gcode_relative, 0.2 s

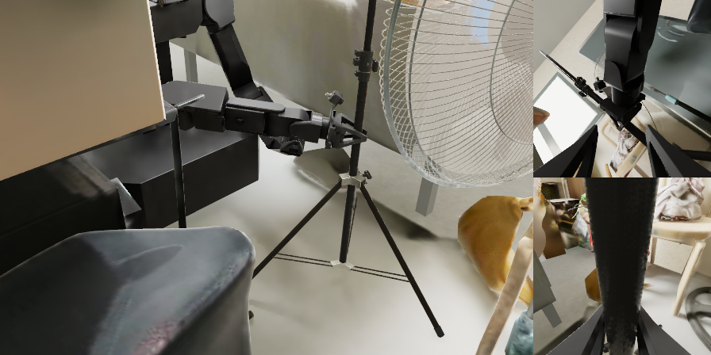R 717 138 -258, 76 64 -14, 64 -76 0, 26. L 510 116 -331, 65 -42 63, 33 -59 -73, 48. Camera 1401 -813 394, -61 55 -56, 67 74 0

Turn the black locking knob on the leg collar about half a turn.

T1 G91 G1 X0.7 Y0.9 Z6.1 A0.1 B-0.5 C0.1 S54.8
